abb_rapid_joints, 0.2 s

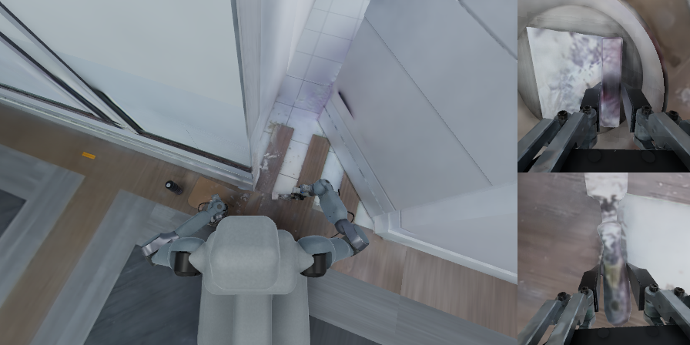R joints -51 45 -7 71 -9 2 -59, 364 -256 66, 3 47 -88, 100 -7 0, 30. L joints 61 -46 20 -99 -101 23 -64, 263 230 49, 9 8 -99, 27 -96 -5, 21. Camera 37 -33 1549, 32 0 -95, 0 -100 -1
T_ROB_R: MoveAbsJ [-50.6,44.8,-6.8,71.3,-9.1,1.5,-58.7], vmax, fine, tool0;
T_ROB_R: g_MoveTo 30.3;
T_ROB_L: MoveAbsJ [60.9,-46.2,20.3,-98.8,-101.4,22.6,-63.9], vmax, fine, tool0;
T_ROB_L: g_MoveTo 21.0;

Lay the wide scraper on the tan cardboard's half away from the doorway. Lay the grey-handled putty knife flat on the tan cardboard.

T_ROB_R: g_MoveTo 0.0;
T_ROB_L: MoveAbsJ [61.0,-44.6,19.2,-102.6,-103.5,22.6,-66.6], vmax, fine, tool0;
T_ROB_L: g_MoveTo 11.0;
